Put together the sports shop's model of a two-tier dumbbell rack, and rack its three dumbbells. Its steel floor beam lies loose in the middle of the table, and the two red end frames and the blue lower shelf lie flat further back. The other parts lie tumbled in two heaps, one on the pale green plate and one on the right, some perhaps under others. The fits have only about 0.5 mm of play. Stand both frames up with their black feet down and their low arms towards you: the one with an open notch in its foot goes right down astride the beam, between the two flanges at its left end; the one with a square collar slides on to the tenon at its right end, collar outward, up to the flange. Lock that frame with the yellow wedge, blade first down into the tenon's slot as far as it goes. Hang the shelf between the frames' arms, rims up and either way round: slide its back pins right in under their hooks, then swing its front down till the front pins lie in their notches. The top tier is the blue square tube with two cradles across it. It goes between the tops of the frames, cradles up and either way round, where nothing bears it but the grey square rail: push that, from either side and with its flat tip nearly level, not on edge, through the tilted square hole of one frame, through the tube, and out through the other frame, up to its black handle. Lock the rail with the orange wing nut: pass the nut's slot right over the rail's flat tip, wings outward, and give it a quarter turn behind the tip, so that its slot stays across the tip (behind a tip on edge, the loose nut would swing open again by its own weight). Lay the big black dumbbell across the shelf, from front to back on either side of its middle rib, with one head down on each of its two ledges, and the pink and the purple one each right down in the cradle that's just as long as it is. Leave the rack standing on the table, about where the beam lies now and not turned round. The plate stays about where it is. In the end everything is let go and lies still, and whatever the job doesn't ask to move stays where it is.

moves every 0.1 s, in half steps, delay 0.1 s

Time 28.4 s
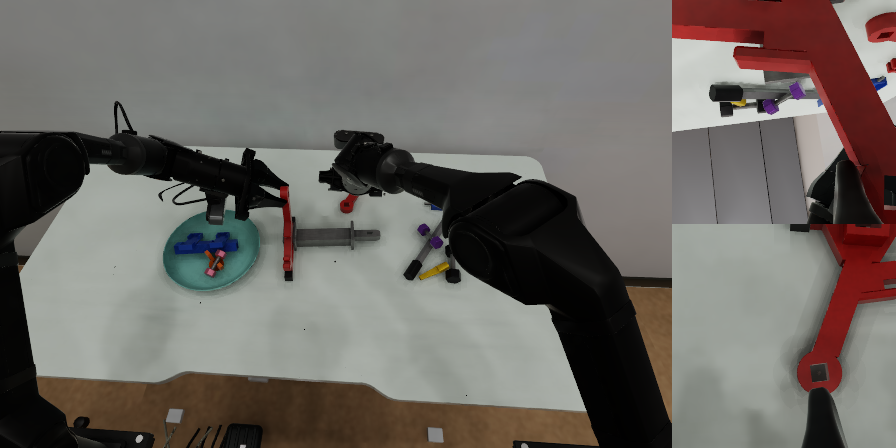C556 R513645372505586550599501488053 L474636363583556504502490599032

R482532505
R484530503
R486524503
R488518505
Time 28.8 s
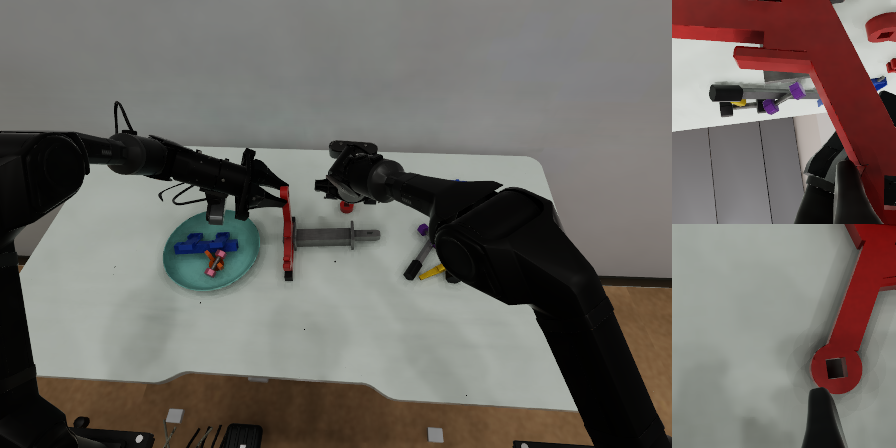C556 R511651371506587549599500488053 L474636363583556504502490599032

R488514505502498500500
R488514505
R488514505
R490516503
